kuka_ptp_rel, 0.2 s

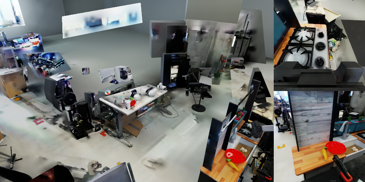R joints -36 164 122 -14 37 40, 438 -411 145, 1 -75 -66, -100 -3 2, 46. Camera 295 1574 1551, 62 -62 -49, -71 -71 0

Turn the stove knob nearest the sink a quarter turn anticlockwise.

PTP_REL {A1 -0.01, A2 0.73, A3 0.12, A4 0.64, A5 0.00, A6 -0.01}
GRIP(45.5)
